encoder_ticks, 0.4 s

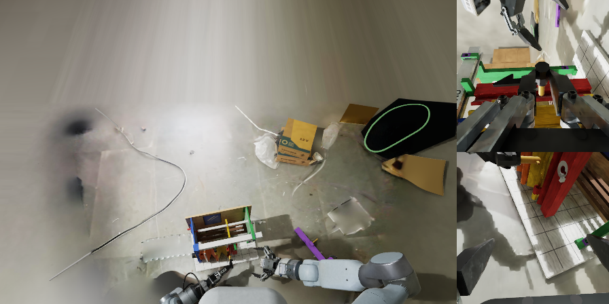R joints -11 44 -94 84 29 18 7, 325 -67 88, 28 73 -62, 96 -16 24, 101. L joints 77 -65 2 -63 95 -17 -50, 294 30 117, 60 -80 -8, -5 7 -100, 15. Camera 41 14 1564, 50 2 -87, 1 -100 -2
1922,2548,982,3008,2383,2254,2131,101,2926,1310,2073,1326,3129,1855,1475,15

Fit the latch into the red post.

1922,2548,982,3008,2383,2254,2131,101,2910,1275,2081,1362,3147,1895,1440,0
